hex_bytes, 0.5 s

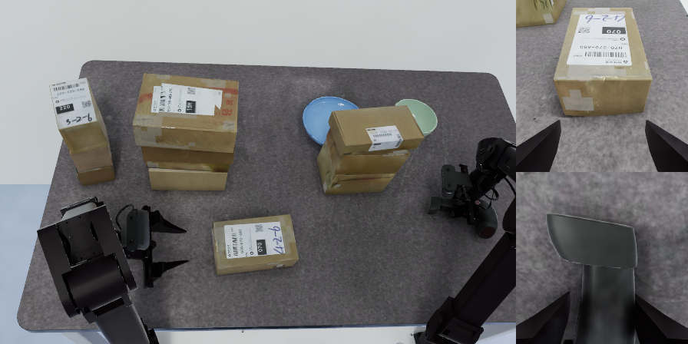R 620 891 500, 0 100 0, 18 1 98, 47. L -73 829 333, 88 43 20, 16 13 -98, 64. Camera 911, 9 84 54, 99 -11 0

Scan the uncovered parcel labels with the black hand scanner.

8337E45B47B67EA7E6FB28008008008008008004B1
